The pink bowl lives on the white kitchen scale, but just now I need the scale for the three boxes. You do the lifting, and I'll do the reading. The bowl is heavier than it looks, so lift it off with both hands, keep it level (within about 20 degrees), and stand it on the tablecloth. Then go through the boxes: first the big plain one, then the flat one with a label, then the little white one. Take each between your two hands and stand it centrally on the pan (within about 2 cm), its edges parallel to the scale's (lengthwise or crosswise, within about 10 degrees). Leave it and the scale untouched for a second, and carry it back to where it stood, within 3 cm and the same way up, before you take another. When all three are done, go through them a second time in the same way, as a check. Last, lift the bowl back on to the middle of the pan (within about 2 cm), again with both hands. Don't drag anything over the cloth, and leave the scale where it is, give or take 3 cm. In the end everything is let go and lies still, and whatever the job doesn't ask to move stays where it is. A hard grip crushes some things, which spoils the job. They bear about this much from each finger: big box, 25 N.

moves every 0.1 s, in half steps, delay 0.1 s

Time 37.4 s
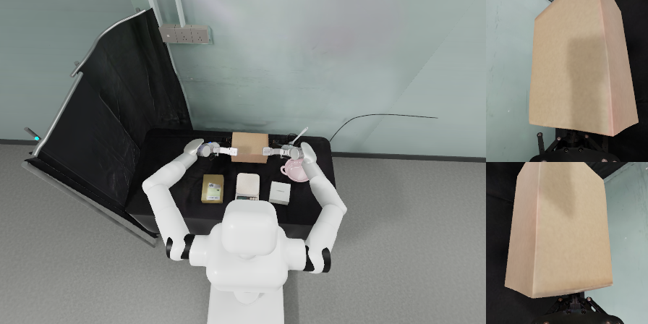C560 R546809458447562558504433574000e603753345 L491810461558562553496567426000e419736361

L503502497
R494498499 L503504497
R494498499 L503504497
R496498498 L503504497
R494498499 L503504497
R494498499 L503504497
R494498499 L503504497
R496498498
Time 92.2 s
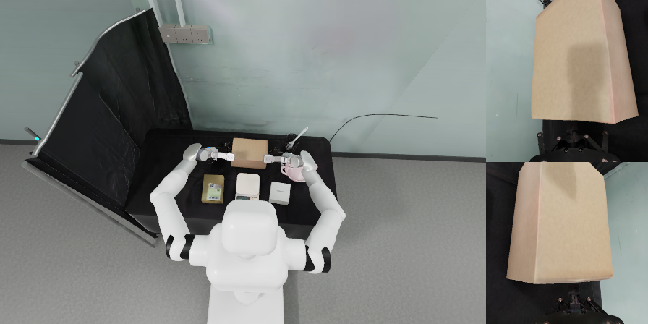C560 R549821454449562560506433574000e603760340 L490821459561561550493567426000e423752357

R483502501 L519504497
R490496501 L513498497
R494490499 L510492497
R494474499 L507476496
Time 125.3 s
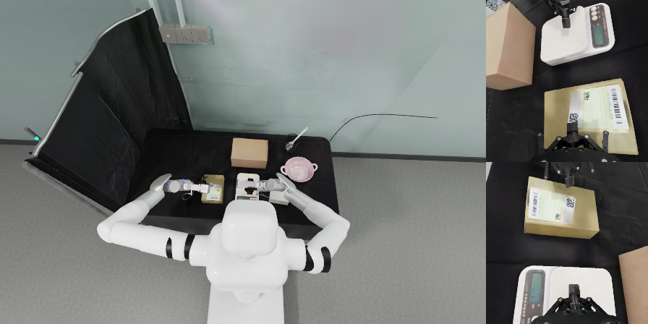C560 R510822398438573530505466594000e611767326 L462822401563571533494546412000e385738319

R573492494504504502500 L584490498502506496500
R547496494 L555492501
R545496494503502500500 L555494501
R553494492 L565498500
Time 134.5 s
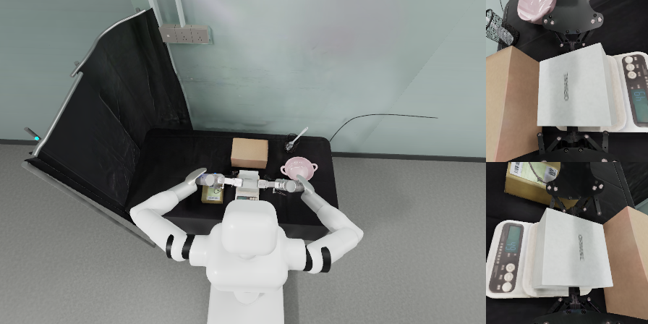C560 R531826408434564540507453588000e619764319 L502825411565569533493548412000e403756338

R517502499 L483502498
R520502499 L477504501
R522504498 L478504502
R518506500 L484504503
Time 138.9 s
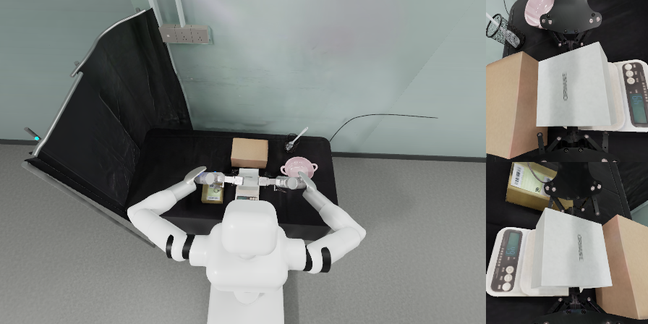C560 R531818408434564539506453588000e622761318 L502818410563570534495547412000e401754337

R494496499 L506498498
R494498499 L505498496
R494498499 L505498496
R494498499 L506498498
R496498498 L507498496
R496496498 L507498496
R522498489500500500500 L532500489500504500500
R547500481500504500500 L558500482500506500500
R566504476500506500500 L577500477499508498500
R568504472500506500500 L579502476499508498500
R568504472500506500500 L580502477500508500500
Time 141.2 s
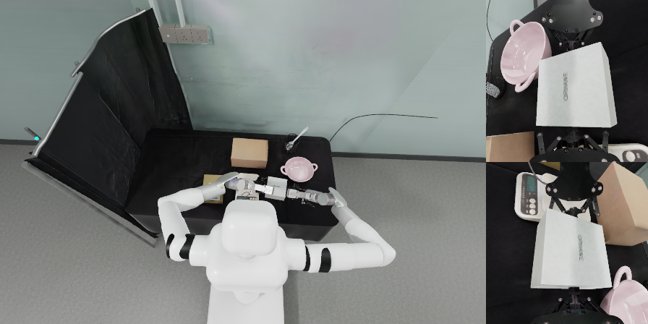C560 R570825394438563547517452586000e636745298 L542825400567570526484548414000e426765350

R528534484 L537536482
R514518491 L523520486
R502520496 L511520491
R496522498 L506524495
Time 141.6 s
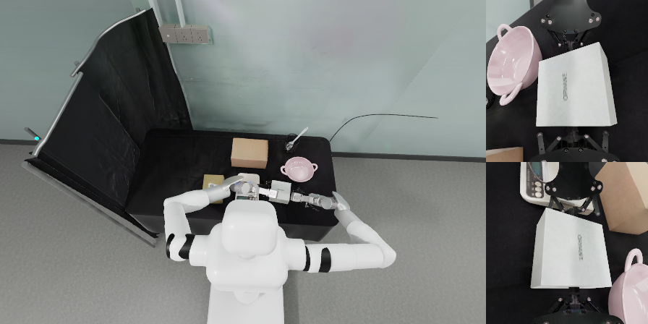C560 R576832392439564547518453586000e636746297 L547831398568569525483548414000e432768350

R495520497 L505522493
R502508496 L496510495
R508500494 L490504498
R513500494 L486502499
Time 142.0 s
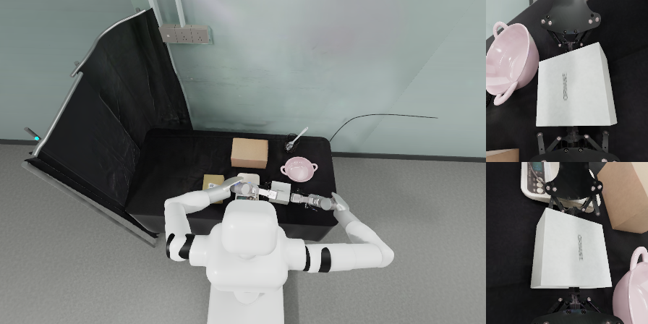C560 R576834392438563547517453586000e635747297 L547833398568569524482548414000e432768349

R519502495 L483504501
R522504495 L480506504
R522506495 L480506507
R519506497 L484506506
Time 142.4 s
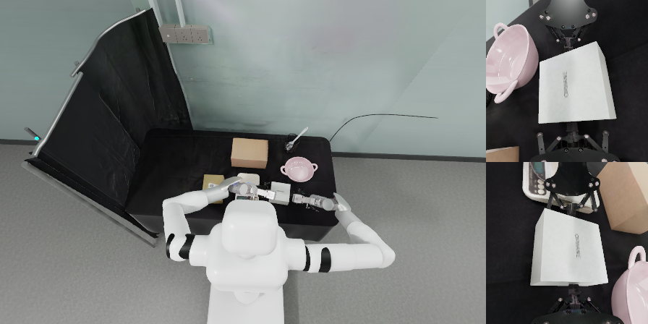C560 R577833391437562547517453586000e635747297 L546833397569569524482548414000e430768349

R513506497 L490506506
R512504498 L491506505
R512504498 L491506505
R510504497 L491506505
R510504497 L492506506
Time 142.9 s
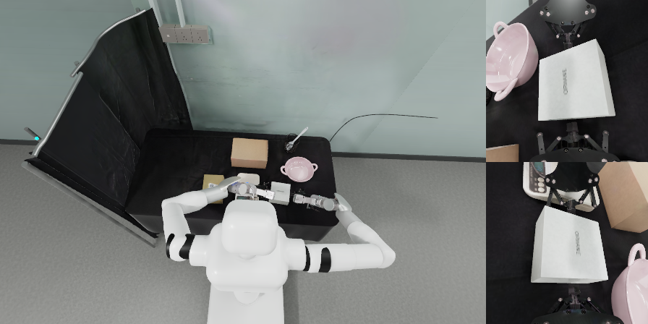C560 R578833391438563547517453586000e636746297 L545833397569569524482548414000e429768349

R507504499 L494506505
R504502499 L495504504
L497502503
L498502501
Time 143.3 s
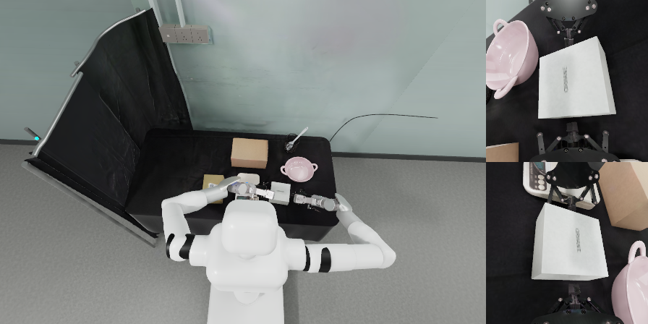C560 R579834391438563547517453587000e636746296 L544833398568569524482547414000e429768348

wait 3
R506492501495506504514 L495494504493494498514
R511484501492510509506 L494486508488488495506
R520472502489516515506 L490474516483478489505
R525466502484518518500 L490468516477474485500
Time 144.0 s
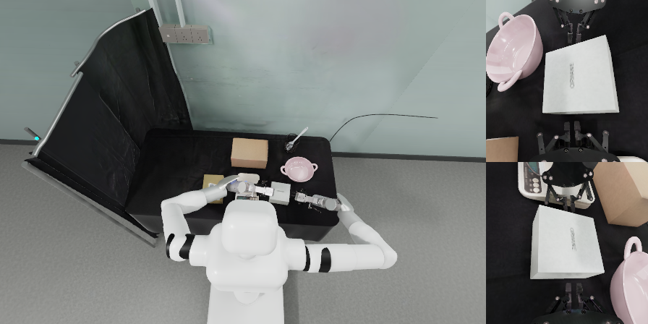C560 R581830391437562548527459587005e636744295 L542831400568569525492541409004e429769347

R529464504484518518500 L490470519477472485500
R530462508484520518500 L495472519477472485500
R532464510484520518506 L501474517474472485507
R532466513484520518506 L508476516476472484507
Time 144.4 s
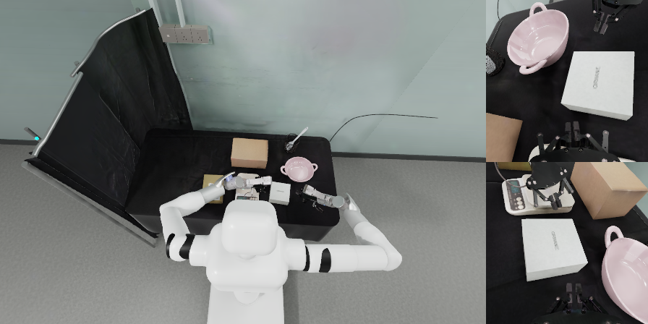C560 R586824392436559549542474587007e637741294 L541827404570567527512526404005e428771344

R531470518484520518507 L516476516476472484508
R531472524485520520500 L517480514474472485500
R532476528485522520506 L518480516476472484506
R531480531484520518500 L518484516476472484500
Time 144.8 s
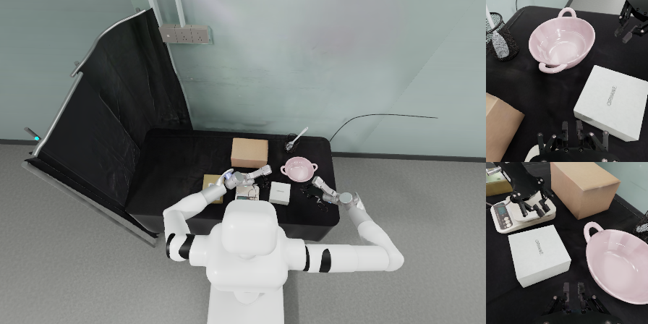C560 R592818395435556551557491582014e638739294 L543822407571564529534506406014e432775341

R528482534485520520506 L520486515474472485506
R529480538485520520500 L521486516474472485500
R528484537484520521506 L523484515476472484505
R529482541485522520500 L523486515476472484500
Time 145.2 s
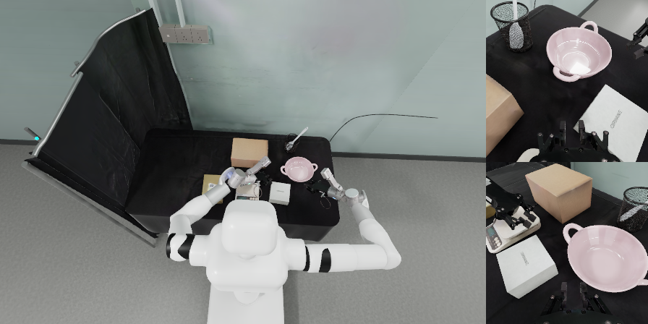C560 R598815402434552555569513571022e637742296 L546819411571562533554483418021e440781337

R528484539485520520506 L524486514474472485506
R528482539485520520500 L523486515474472485500
R529484541485520520505 L524486514476472484506
R529484541485520520500 L523488515476472484500
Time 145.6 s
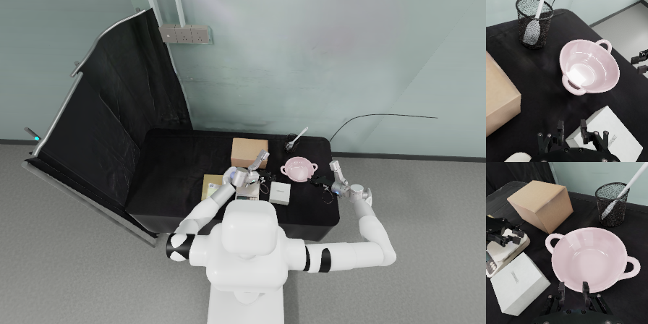C560 R604813408435550558575529559028e636745299 L550817414570561537565466432027e449784333

R529484541487520522506 L524488514473472483506e548504489
R529484541487520522500 L523486515473472483500e543500495
R529488541484522521506 L521486519477472485506
R527488542484522521500 L524486519476472484500
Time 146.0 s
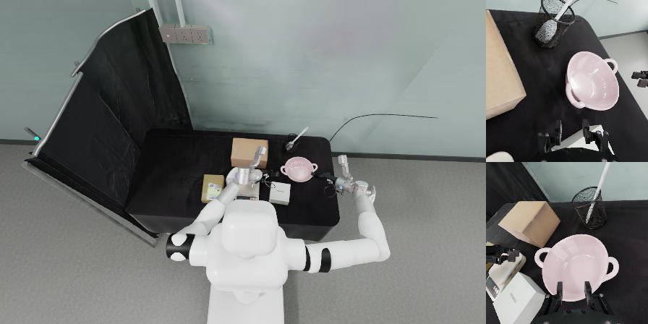C560 R610811415437548561577547543034e634748304 L553815418569561540572448455033e459786330

R527492542485520520506 L526490515473472483506e544494497
R527494542485520520500 L524490516474472485500e535490505
R523498540487520519506 L521492519480474488505
R517502536490516516500 L523492515481478487500
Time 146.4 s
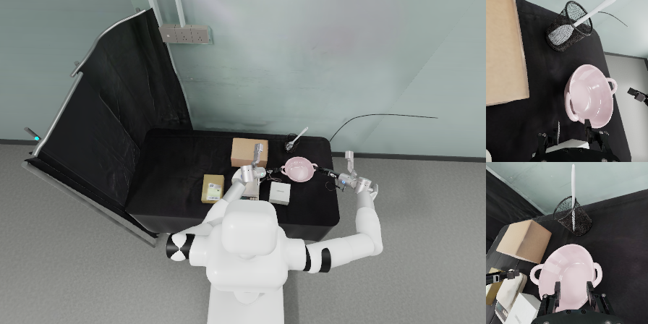C560 R616810424440546565574563523041e630751311 L558814422566561543573433483040e468784329

R513506528492512515500 L517496511484484490500
R509506524493510511500 L513498510489488493500
R505506519494510508500 L514498507493490495500
R503506516495508507500 L512500505493492498500e493492519
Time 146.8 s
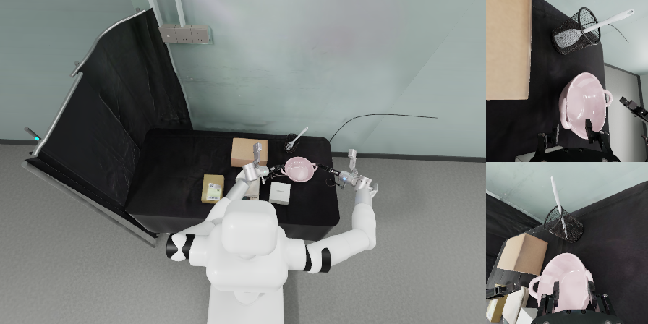C560 R618812427441546567570570515043e628753316 L561814424566561544569428497042e470783331

R503506513496506508500 L511498507492492496500e491490521
R503506513496506508500 L505498509495492497500
R504506515495506507500 L508500506495492497500
R502504512498504504500 L510500502495494497500
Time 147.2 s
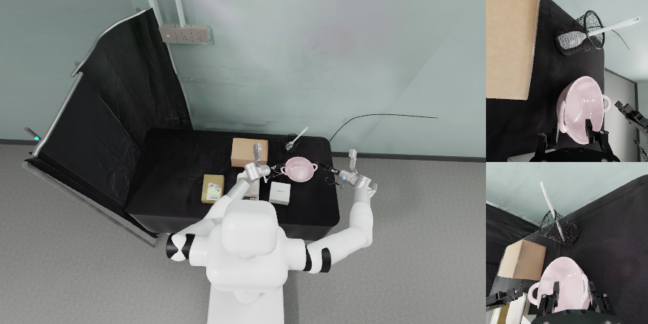C560 R619814430442545568567573509043e626755318 L562814425565562545567426505042e470782334

R499500506 L504498502e486494517
L501496502e483494517
L495500504
hold
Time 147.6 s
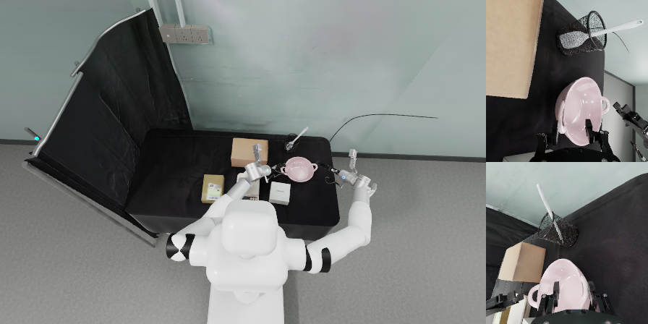C560 R619814430442545568567574508043e625755320 L563814425564562545566425508042e469781335

hold
hold
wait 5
R494522505 L507522502
R489544509 L514544504
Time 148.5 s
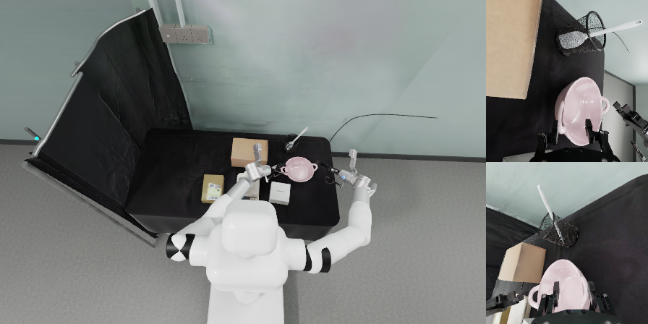C560 R619815431442544568567574508043e624755320 L563814425565562545566425508042e469781336

R484548508 L515550503
R484538508 L515542503e492484528
R490524506500502500493 L513526503501502502493e484482531
R491516505498500501493 L501520507502502506493
